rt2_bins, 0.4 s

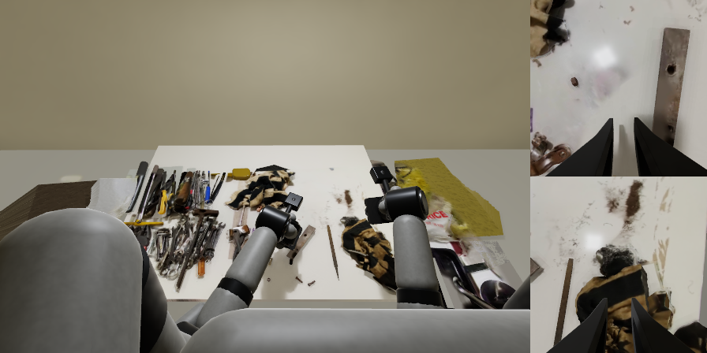R 511 -233 141, 53 8 -84, 14 -99 0, 19. L 487 7 56, 42 -20 -89, -46 -89 -2, 16. Base. Camera 64 61 738, 70 1 -71, 1 -100 0

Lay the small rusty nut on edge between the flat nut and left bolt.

0 128 128 128 128 128 128 200 153 140 119 126 129 154 205 128 128 128
